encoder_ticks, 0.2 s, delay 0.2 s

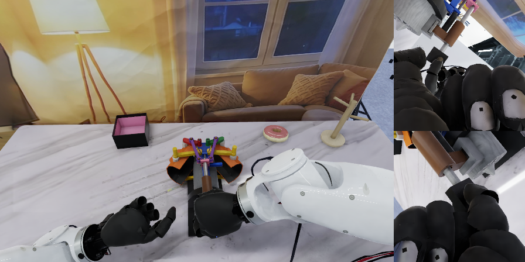R joints -24 -34 -2 -120 -90 -37 -7, 343 -35 180, 49 4 -87, 4 -100 -2, 10, tips -49 -119 188, -39 -136 194, -50 -116 104, -25 -109 113, -14 -106 108. L joints 65 -33 -13 -90 85 22 69, 334 69 186, 44 -80 -40, 2 -44 90, 47, tips -30 109 212, -16 158 215, -23 116 122, -2 109 119, 11 106 111. Camera 88 -19 703, 71 2 -70, 1 -100 -2
1779,1665,2024,684,1019,1630,1965,10,-49,-119,188,-39,-136,194,-50,-116,104,-25,-109,113,-14,-106,108,2788,1675,1896,1019,3015,2304,2835,47,-30,109,212,-16,158,215,-23,116,122,-2,109,119,11,106,111

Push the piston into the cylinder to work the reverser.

1771,1684,2020,669,1003,1648,1957,0,-49,-119,188,-39,-137,194,-50,-116,104,-25,-109,113,-14,-106,108,2788,1675,1896,1019,3015,2304,2835,49,-29,109,212,-15,158,214,-23,116,122,-2,109,119,11,106,111
